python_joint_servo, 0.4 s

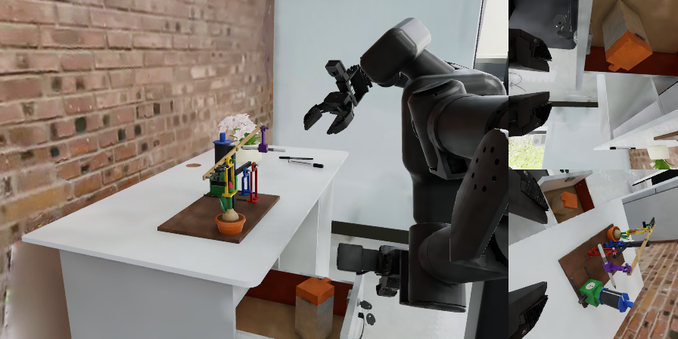R joints 75 -63 -98 -139 -71 42 51, 320 -279 191, 40 69 -61, 87 -50 0, 82. L joints 107 71 32 -152 93 5 -4, 78 78 -46, 24 -81 -53, 5 -53 84, 30. Camera 55 958 423, 34 -90 -27, -94 -35 0
right.servo_j([1.312, -1.097, -1.717, -2.432, -1.244, 0.732, 0.887])
right.gripper.move(0.082)
left.servo_j([1.864, 1.247, 0.558, -2.646, 1.627, 0.093, -0.064])
left.gripper.move(0.030)

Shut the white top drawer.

left.servo_j([2.033, 1.142, 0.475, -2.621, 1.520, 0.009, -0.127])
left.gripper.move(0.031)
